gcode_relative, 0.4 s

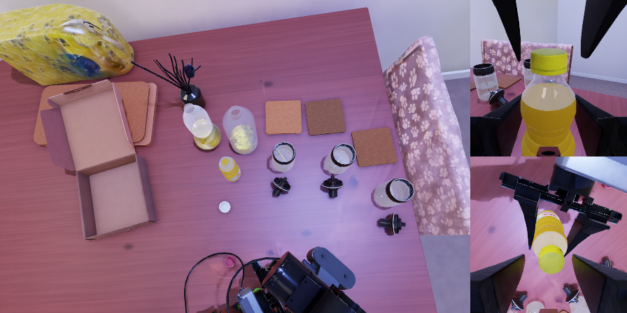R 194 -62 205, 0 6 -100, 68 74 4, 56. L 204 -69 143, 49 -87 0, -87 -49 0, 53. Camera 298 -5 851, 25 12 -96, 1 -99 -12

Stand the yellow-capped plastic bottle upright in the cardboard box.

T1 G91 G1 X19.7 Y-25.8 Z3.1 A0.2 B-0.1 C-1.2 S55.9
T2 G91 G1 X4.5 Y8.7 Z16.3 A-0.7 B0.1 C1.1 S12.1
